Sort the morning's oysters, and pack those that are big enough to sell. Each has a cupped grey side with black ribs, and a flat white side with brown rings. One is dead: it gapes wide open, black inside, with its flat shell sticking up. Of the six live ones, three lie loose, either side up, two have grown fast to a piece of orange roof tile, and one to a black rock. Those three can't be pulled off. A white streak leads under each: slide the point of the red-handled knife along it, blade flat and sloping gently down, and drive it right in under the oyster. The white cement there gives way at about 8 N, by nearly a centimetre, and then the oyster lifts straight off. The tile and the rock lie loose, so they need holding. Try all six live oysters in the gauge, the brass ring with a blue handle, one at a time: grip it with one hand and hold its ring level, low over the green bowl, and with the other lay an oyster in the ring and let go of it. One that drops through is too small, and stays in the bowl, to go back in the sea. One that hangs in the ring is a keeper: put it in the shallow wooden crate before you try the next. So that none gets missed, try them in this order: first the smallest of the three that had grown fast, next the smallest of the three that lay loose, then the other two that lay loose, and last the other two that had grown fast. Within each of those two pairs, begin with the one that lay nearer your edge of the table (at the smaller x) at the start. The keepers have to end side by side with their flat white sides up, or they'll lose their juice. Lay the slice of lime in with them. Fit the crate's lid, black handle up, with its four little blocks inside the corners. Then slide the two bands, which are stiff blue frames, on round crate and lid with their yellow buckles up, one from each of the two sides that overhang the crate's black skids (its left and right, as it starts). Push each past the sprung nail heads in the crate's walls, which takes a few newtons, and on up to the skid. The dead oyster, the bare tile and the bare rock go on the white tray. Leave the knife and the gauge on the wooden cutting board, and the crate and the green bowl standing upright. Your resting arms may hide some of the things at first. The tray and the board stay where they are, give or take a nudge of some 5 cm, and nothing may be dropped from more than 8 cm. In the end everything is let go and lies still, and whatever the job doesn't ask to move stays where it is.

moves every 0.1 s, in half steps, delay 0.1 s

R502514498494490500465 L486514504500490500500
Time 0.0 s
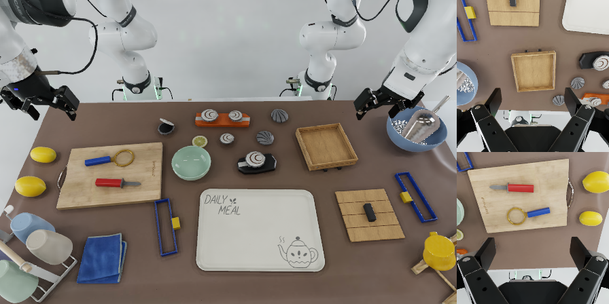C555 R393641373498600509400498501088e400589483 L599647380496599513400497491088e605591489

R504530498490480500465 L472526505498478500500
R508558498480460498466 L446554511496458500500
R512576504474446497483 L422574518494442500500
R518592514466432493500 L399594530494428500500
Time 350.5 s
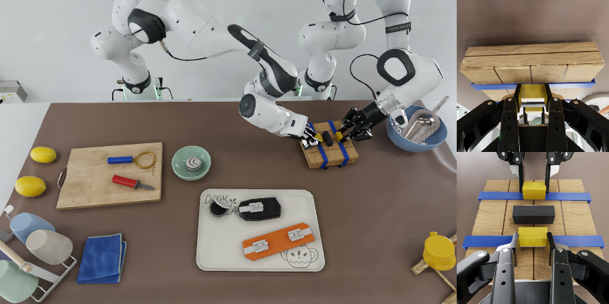C555 R583708410578562513516501401034e450618463 L603709413442581492512499401034e611588512

R518508500 L470500485502500490490
R518508500 L468500485502500488490
R518508500 L472502485502502490490
R518508500 L476502485502502492490
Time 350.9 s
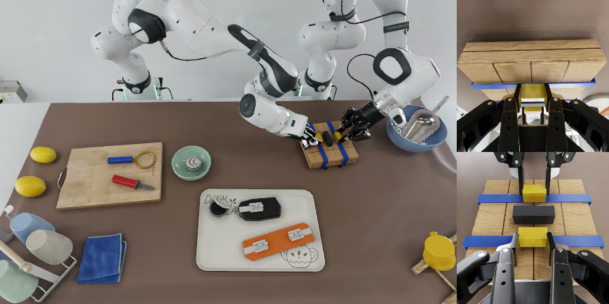C555 R583708410578562513516501401034e450618463 L602709413444582491513499401034e611588513

R518508500 L478502486502502494490
R518508500 L480502488
R518508500 L480502488
R518508500 L480502488
R518508500 L480502488
R518508500 L480502488
R512506500 L488502490
R508504500 L494502494500502498490
R502502500 L500502496
R496502498 L506500498500500500490
R494500498 L506500498500500500517
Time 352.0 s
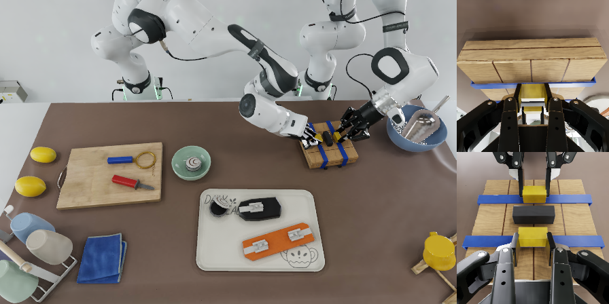C555 R583708410578562513516501401034e450618463 L601709413445583491514499401034e610588514

R490500498 L506500498500500500517
R490500498500500500518 L504500498500500500517
R490500498500500500518 L504502500500500500511
R490500498500500500518
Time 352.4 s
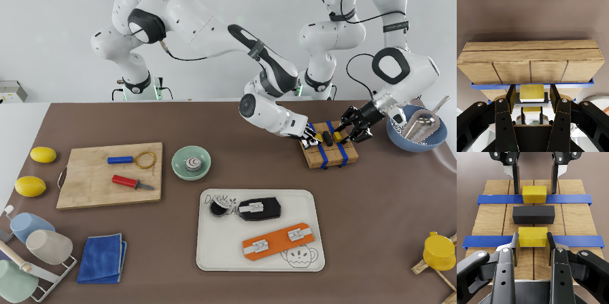C555 R583709410577562513516501401037e450618463 L602709412445583491515499401051e610588514

R490498496500500500511
R488496488 L496502500
R488496488
R488496488
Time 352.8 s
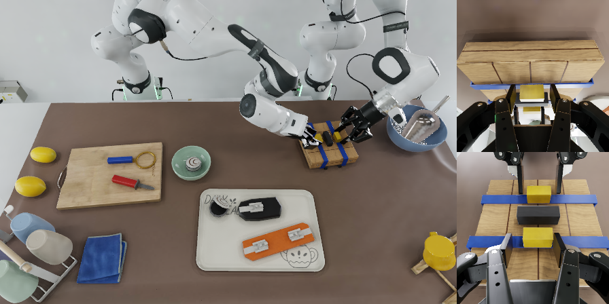C555 R583709411577562514517502401052e450618463 L602709412445583491514499401051e611588514

R490496490
R494494492
R498490494
R502490498
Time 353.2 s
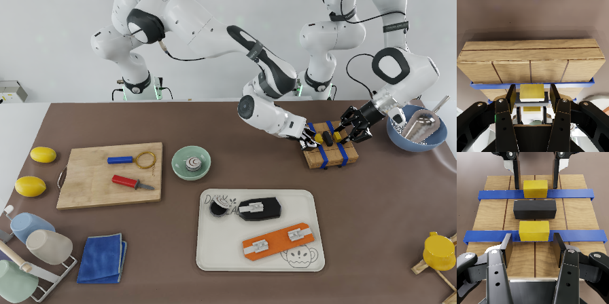C555 R582710410577562514516502401052e449618462 L602709412445583491514499401051e611588514

R502490500
R504490502
R502494502 L502482500
L502462500
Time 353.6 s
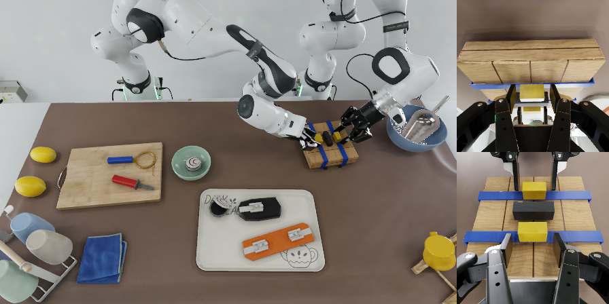C555 R582708410577562514516501401052e449617462 L602709412445583491514499401051e611588514

R496476500 L508434502
R490454498 L512412506
R472428495 L534402513
R456414495 L556404519
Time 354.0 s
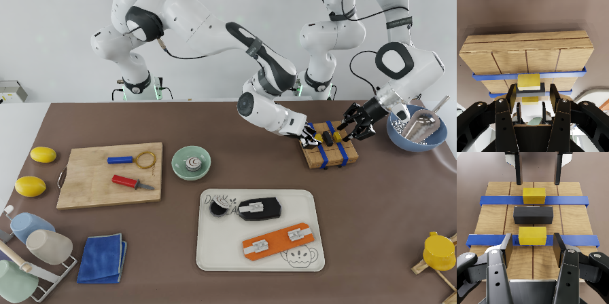C555 R582705409578561513517500401052e448616463 L603702411445583491512497401051e611588517

R430424494 L566420521
R414438492 L564434521
R406454492504502506500 L556448521506498500500
R406464494504502504500 L544458519506498500500
